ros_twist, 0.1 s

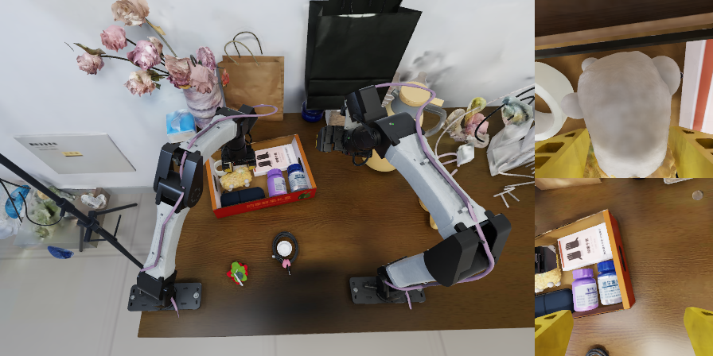R 338 -180 252, 49 21 -85, 0 -97 -24, 79. L 408 106 37, -3 1 -100, 11 -99 -1, 57. Camera -133 6 919, 49 1 -87, -3 -100 -2

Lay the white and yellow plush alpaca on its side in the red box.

right_twist: {linear: {x: 0.000, y: 0.000, z: 0.000}, angular: {x: 0.00, y: 0.00, z: 0.00}}
right_gripper: {position: 0.080}
left_twist: {linear: {x: -0.005, y: 0.001, z: 0.240}, angular: {x: 0.02, y: -0.21, z: 0.00}}
left_gripper: {position: 0.058}
